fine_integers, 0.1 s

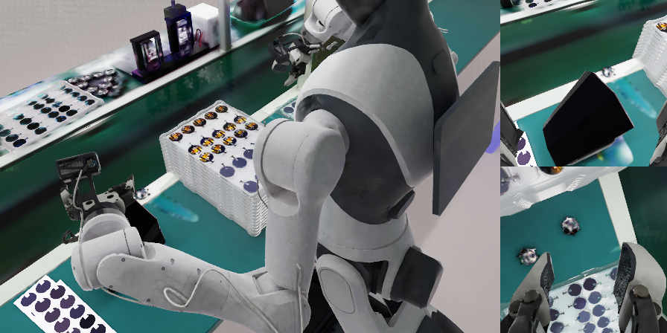R 383 -212 301, 36 37 -86, 91 -34 24, 55. L 353 446 351, 89 -38 -26, -39 -92 -2, 121. Camera -237 624 937, 47 -52 -71, -74 -67 0
38320,-21223,30084,-23718,-17576,-8100,5503,35305,44622,35145,22784,-4821,17441,12060

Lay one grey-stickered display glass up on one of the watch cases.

37332,-19151,29639,-22656,-19590,-7038,5473,35305,44622,35145,22784,-4821,17441,12060
